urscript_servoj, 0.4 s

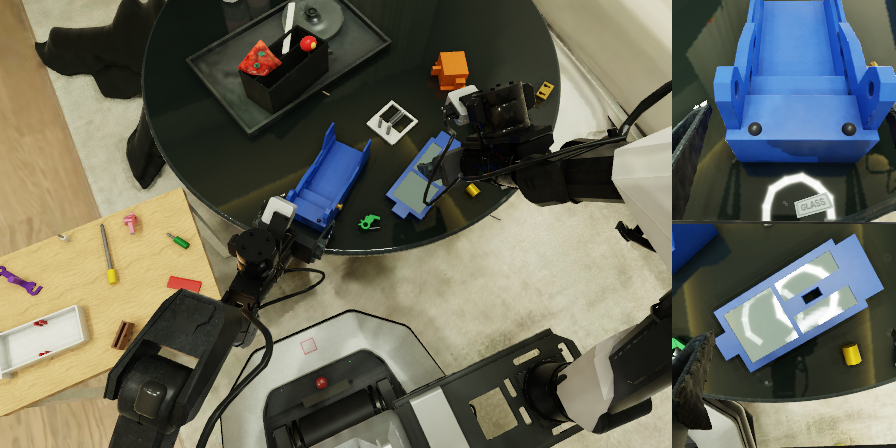R joints -1 108 -47 -7 -1 0, 387 -340 146, 57 -2 -82, -2 -100 1, 101. L joints -43 159 -75 -65 -8 3, 431 -90 43, 60 -72 -34, -77 -64 -1, 101. Camera 157 -33 742, 31 -13 -94, -39 -92 0
servoj([-0.0149, 1.8878, -0.8165, -0.1178, -0.0113, -0.0010]) # right
rq_move(1) # right
servoj([-0.7583, 2.7726, -1.3150, -1.1380, -0.1339, 0.0584]) # left
rq_move(0) # left

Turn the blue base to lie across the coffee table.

servoj([-0.7616, 2.7938, -1.3823, -1.0826, -0.1348, 0.0558]) # left
